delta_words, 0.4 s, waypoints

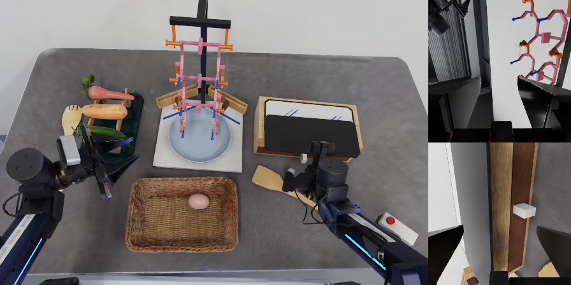R 300 760 371, 7 55 83, -4 84 -55, 87. L -155 586 301, 90 0 43, -43 -1 90, 39. Camera 860, 3 88 48, 100 -4 0

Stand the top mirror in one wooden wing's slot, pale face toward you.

R right 3 up 16 away 23 tipaway 25 tipright 2 close 49 L right 0 open 1
